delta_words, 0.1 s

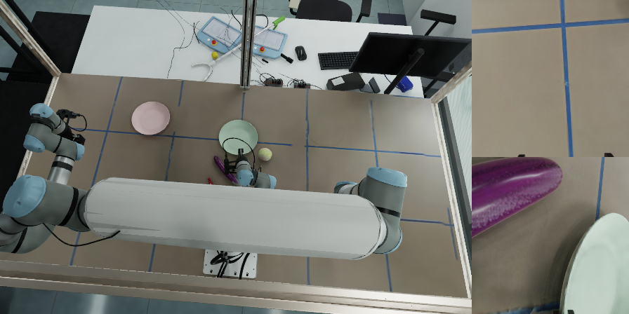R 42 1613 667, -7 71 70, -7 -70 71, 11. L -796 1415 639, 0 100 -2, 99 0 -14, 77. Camera 1645, 1 93 37, 100 -1 0

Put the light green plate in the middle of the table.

R right 18 up 28 near 25 tipnear 1 cw 3 tipleft 1 open 6 L right 56 down 34 away 35 tipaway 4 ccw 15 tipright 9 close 41
